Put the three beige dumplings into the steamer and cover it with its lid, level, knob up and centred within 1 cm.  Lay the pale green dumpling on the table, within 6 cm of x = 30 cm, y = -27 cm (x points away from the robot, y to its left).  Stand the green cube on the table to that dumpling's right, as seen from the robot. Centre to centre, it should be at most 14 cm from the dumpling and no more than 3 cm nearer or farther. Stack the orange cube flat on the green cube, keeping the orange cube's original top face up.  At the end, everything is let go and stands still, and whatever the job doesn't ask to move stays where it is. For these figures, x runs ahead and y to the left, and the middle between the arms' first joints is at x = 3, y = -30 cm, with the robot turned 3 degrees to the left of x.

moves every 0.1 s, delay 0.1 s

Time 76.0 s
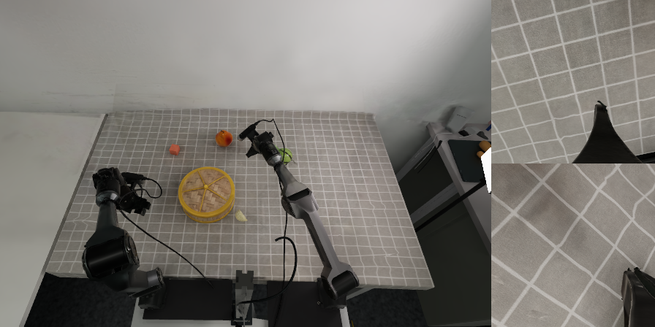C556 R518744440501585553575464556002 L408724350505600503597496478045

R507489495498500505521
R511489492490500510515
R514492488486500513536
R518496486487499512530
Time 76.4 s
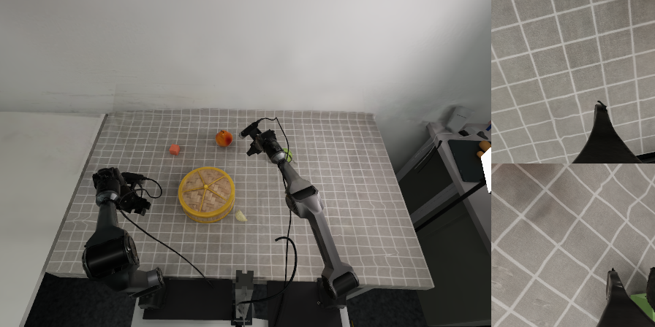C556 R519739438494586551577472557031 L408724350505600503597496478045

R516501488490499510516
R511503491493499506500
R507502494495499506500
R507501494496499506500
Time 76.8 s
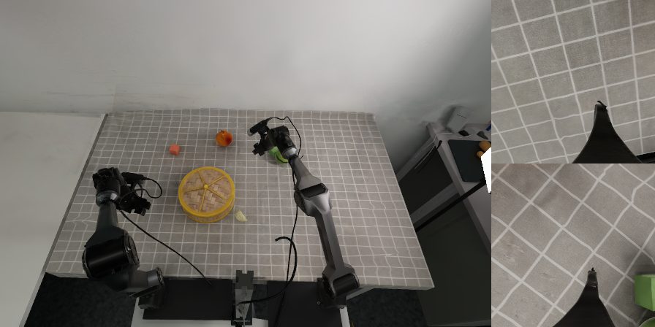C556 R522737435483589542580487559054 L408724350505600503597496478045

R509500494496500507500
R510499495496500507500
R510499495495500506500
R508501497497500504500
